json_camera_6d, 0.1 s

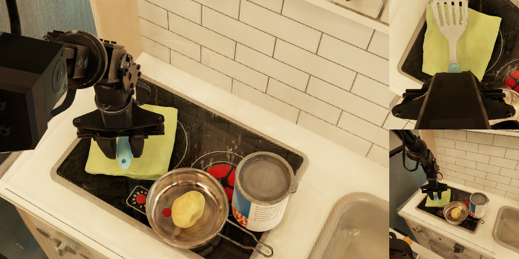R -85 17 688, 0 51 86, 100 -4 2, 19. Camera 651, 0 -52 -85
{"arm": {"position": [-0.085, 0.017, 0.688], "rotation": [-0.046, -0.858, 0.512, 0.999, -0.040, 0.022], "gripper": 0.019}}

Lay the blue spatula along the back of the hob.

{"arm": {"position": [-0.085, 0.014, 0.683], "rotation": [-0.047, -0.851, 0.522, 0.999, -0.040, 0.025], "gripper": 0.000}}
